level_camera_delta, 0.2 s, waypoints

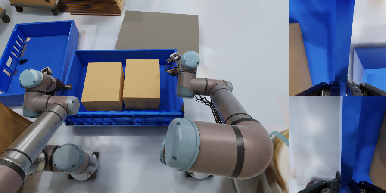R 180 838 618, 0 91 42, -100 0 1, 9. L -468 838 534, 0 91 42, -100 0 0, 10. Camera 1012, -2 87 49, 100 2 0

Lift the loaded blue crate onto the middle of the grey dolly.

R499469503502500500491 L502469503502500499490
